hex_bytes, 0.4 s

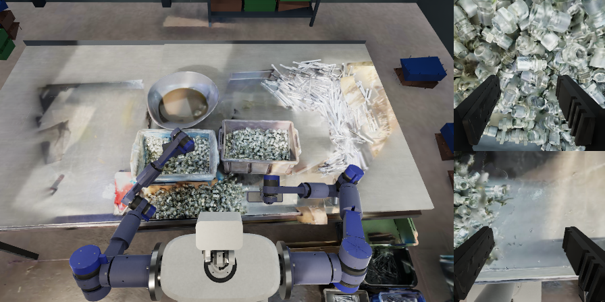R 171 1209 493, 0 90 43, 100 -1 0, 49. L -230 1225 721, -8 98 20, 95 2 32, 40. Camera 1334, 1 85 52, 100 -1 0

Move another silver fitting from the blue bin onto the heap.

7FF7F27F98008008006697FA8068837E88167BB800
